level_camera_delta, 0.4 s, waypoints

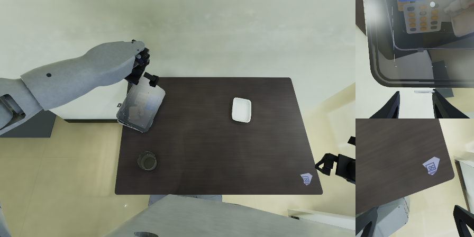R 527 621 55, 3 100 8, 92 0 -38, 89. L -201 665 456, -32 93 15, -38 2 -93, 38. Base. Head 8 69. Camera 826, 0 93 37, 100 0 0

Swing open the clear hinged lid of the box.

R500500500500500500500 L478487499508525482502 B500500499
